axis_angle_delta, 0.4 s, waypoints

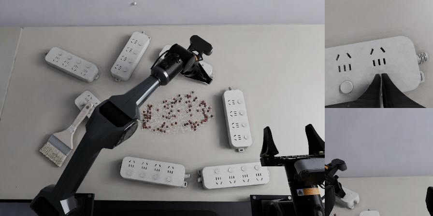R 188 -285 250, 100 8 -1, 8 -99 -9, 100. L 472 -87 49, 38 -31 -87, -64 -77 0, 0. Camera 3 2 875, 36 3 -93, 1 -100 -3

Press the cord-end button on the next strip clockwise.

right position: 0.0 0.0 0.0
left position: -0.1 0.1 -1.6; rotation: 0.70 0.72 0.04 0.6
